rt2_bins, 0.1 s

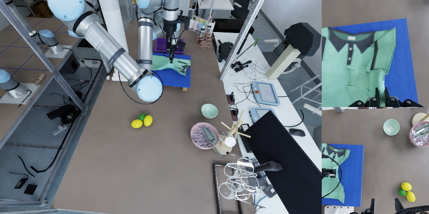R 421 -366 523, 0 0 -100, -1 -100 0, 42. L 456 -94 236, -1 -5 -100, -19 -98 5, 12. Camera 416 -1127 1000, -3 57 -82, 100 6 1

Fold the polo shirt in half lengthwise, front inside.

0 128 128 128 128 128 128 132 129 132 130 126 128 128 255
